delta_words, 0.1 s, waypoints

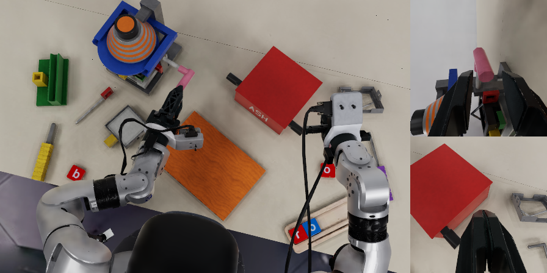R 232 787 241, -7 63 78, 100 0 9, 0. L -53 832 291, 38 18 90, -7 98 -17, 29. Camera 911, 0 97 23, 100 0 0

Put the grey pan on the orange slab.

R left 1 tipaway 0 L left 9 up 7 near 26 tipright 1 close 1
